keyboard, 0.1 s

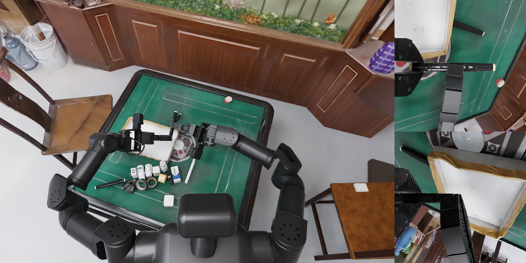R -108 1072 632, -71 49 50, -63 -76 -15, 16. L -134 1093 571, 66 67 35, 75 -54 -37, 15. Camera 1207, 1 87 49, 100 -1 0

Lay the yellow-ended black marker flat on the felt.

R> a1 f1 s2 x16 L> a2 f1 s3 x15
